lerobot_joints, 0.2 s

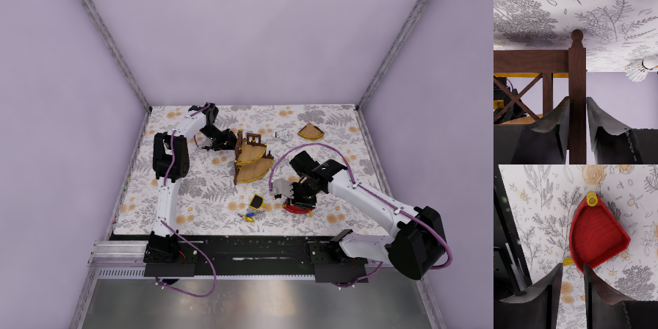R joints 35 73 51 -60 -14 -52, 161 -176 93, -2 28 -96, 100 -3 -3, 24. L joints -13 139 118 -68 40 -93, 431 65 80, -14 -63 -77, 98 -20 -1, 18. Camera -121 10 858, 51 2 -86, 1 -100 -2
{"right_j1.pos": 34.6, "right_j2.pos": 73.0, "right_j3.pos": 51.3, "right_j4.pos": -60.0, "right_j5.pos": -14.1, "right_j6.pos": -52.0, "right_grip.pos": 28, "left_j1.pos": -13.4, "left_j2.pos": 139.2, "left_j3.pos": 118.3, "left_j4.pos": -68.2, "left_j5.pos": 39.7, "left_j6.pos": -92.6, "left_grip.pos": 22}

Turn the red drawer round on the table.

{"right_j1.pos": 35.5, "right_j2.pos": 71.4, "right_j3.pos": 46.3, "right_j4.pos": -55.1, "right_j5.pos": -12.2, "right_j6.pos": -48.8, "right_grip.pos": 29, "left_j1.pos": -13.4, "left_j2.pos": 139.2, "left_j3.pos": 118.3, "left_j4.pos": -68.2, "left_j5.pos": 39.7, "left_j6.pos": -92.6, "left_grip.pos": 0}
